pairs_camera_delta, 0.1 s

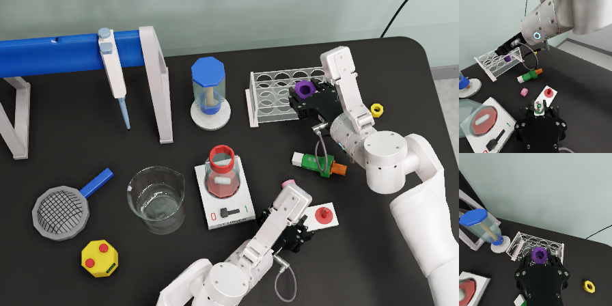R 142 -117 1044, -38 -53 76, 90 -40 17, 39. L 115 114 997, 52 -36 77, 77 58 -25, 23. Camera 1007, 0 -39 -92

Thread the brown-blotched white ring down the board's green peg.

R: position x=+0 y=+0 z=+0 grip=-11 | L: position x=-2 y=+8 z=+19 rotation rx=-0.2 ry=-0.5 rz=+0.1 grip=-11
